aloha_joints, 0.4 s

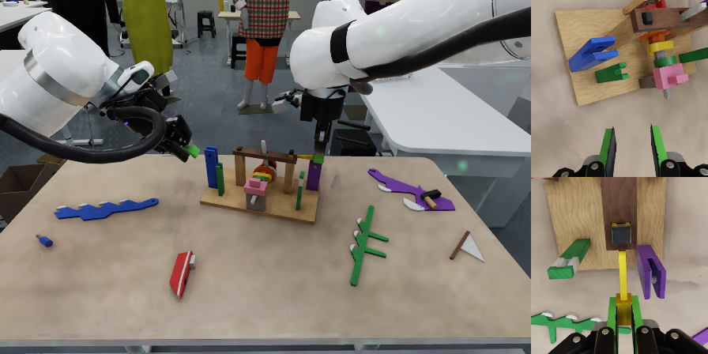R joints 54 12 -32 -104 6 114 -52, 550 -152 147, 0 -1 -100, 97 -26 0, 14. L joints -1 -9 -14 -131 -49 129 36, 505 165 181, 12 -61 -78, -34 -77 54, 36. Camera -75 5 557, 79 -3 -61, -2 -100 2
[-0.016, -0.150, -0.239, -2.278, -0.851, 2.250, 0.629, 0.41, 0.946, 0.209, -0.551, -1.821, 0.097, 1.991, -0.904, 0.16]

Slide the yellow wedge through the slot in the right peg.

[-0.016, -0.150, -0.239, -2.278, -0.851, 2.250, 0.629, 0.40, 0.945, 0.216, -0.549, -1.813, 0.100, 1.991, -0.905, 0.00]
